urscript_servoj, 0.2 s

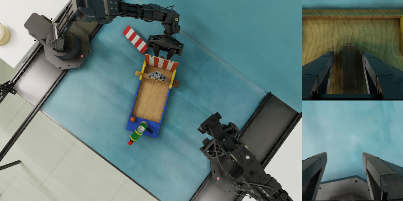R joints -13 -35 49 0 65 -1, 48 -268 169, 5 20 -98, 97 -24 0, 40. L joints 45 35 -2 -41 81 -50, 195 77 65, -65 -26 -72, 36 -93 1, 29. Camera -27 -23 1068, 5 3 -100, 59 -81 0
servoj([-0.2279, -0.6195, 0.8530, 0.0067, 1.1423, -0.0101]) # right
rq_move(91) # right
servoj([0.7784, 0.6060, -0.0318, -0.7189, 1.4175, -0.8793]) # left
rq_move(136) # left

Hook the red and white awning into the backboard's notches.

rq_move(90) # right
servoj([0.7890, 0.5948, -0.0512, -0.7149, 1.4469, -0.8878]) # left
rq_move(134) # left
